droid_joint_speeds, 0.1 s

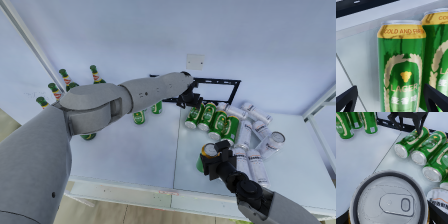R joints -2 -46 47 127 -48 -27 -34, 436 -53 169, 77 39 -51, 45 -89 -1, 66. L joints 69 20 -94 -53 117 53 -21, 732 24 75, 10 -28 -95, -27 -93 25, 80. Torso joints -37. Base. Head 8 52. Camera 149 68 767, 61 9 -79, 15 -99 0

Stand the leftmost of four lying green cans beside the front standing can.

[0.00, 0.00, 0.00, 0.00, 0.00, 0.00, 0.00, 0.72, -0.06, -0.10, -0.02, 0.18, -0.13, -0.09, 0.25, 0.10, 0.000, 0.000, 0.000, 0.00, 0.00, 0.00]
